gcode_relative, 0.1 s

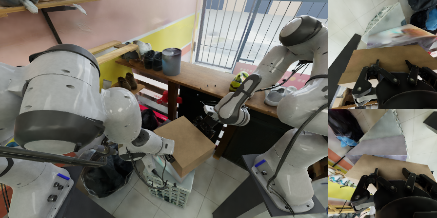R 303 -229 -125, -9 54 -83, -84 -49 -23, 88. L 184 -34 -114, 31 -34 -89, 87 48 12, 88. Camera -235 0 624, 73 -3 -69, -6 -100 -2

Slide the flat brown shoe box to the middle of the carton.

T1 G91 G1 X11.3 Y7.8 Z-0.6 A-0.1 B0.0 C1.7 S88.4
T2 G91 G1 X6.9 Y4.4 Z-0.7 A0.0 B0.1 C1.8 S88.8
